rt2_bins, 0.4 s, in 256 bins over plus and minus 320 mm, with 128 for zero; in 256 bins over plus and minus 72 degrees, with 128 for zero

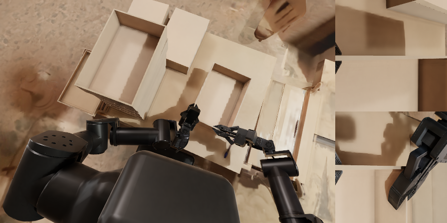R 322 -182 111, 4 85 -52, 100 -5 1, 6. L 393 -32 106, 79 -4 -61, -5 -100 0, 6. Camera 157 29 951, 18 7 -98, 39 -92 0

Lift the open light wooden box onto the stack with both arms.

0 126 129 136 127 127 128 255 126 129 136 127 126 128 255
